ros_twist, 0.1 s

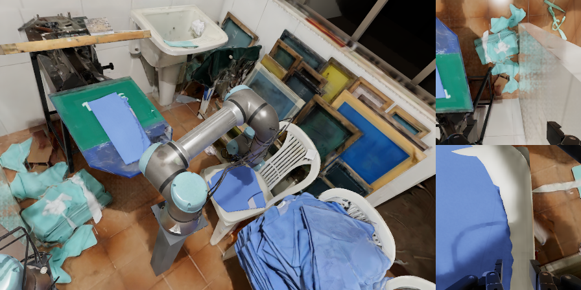R 262 -848 -355, 0 0 -100, 97 -24 1, 37. L 377 180 422, 46 3 -89, -3 100 2, 87. Camera -252 43 937, 40 -51 -76, -53 -80 26

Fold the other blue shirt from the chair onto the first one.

right_twist: {linear: {x: 0.000, y: 0.000, z: -0.039}, angular: {x: 0.00, y: 0.00, z: 0.00}}
right_gripper: {position: 0.037}
left_twist: {linear: {x: 0.000, y: 0.000, z: 0.000}, angular: {x: 0.00, y: 0.00, z: 0.00}}
left_gripper: {position: 0.087}
